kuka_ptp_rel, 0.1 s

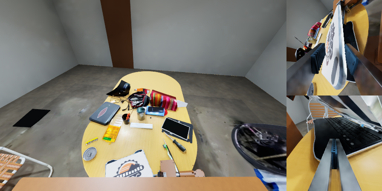R joints 90 -73 -115 -77 93 64 -103, 212 -58 34, 3 94 -35, 100 -3 0, 0. L joints -22 -79 131 -129 38 7 49, 125 136 127, 67 -58 -46, -69 -25 -68, 35. Torso joints 261. Base. Camera 55 -1 820, 78 -1 -63, 0 -100 1

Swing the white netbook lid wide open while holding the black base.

L: PTP_REL {A1 -0.47, A2 1.03, A3 0.54, A4 -0.72, A5 -0.20, A6 0.88, A7 -0.42}
L: GRIP(34.7)
